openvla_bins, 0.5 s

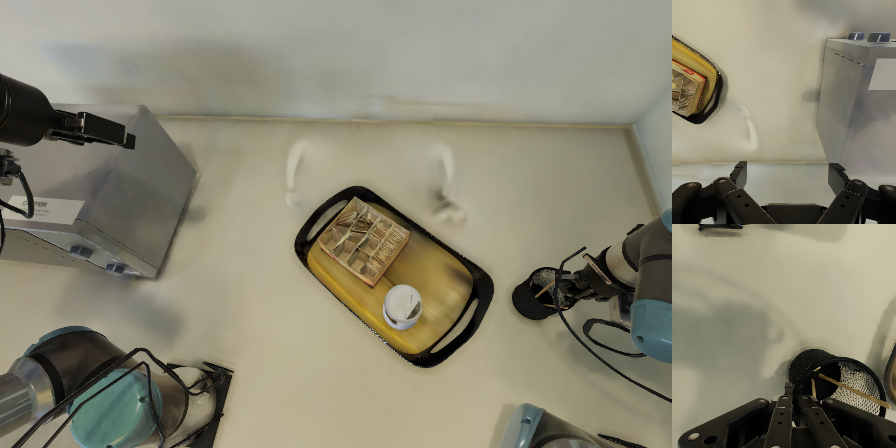R 470 143 657, 10 46 88, -96 -19 21, 4. L -359 -131 519, 17 1 98, -98 -11 17, 87. Camera 781, -10 -46 -88

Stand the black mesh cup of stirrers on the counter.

128 128 128 128 128 128 87 128 128 128 128 128 128 255
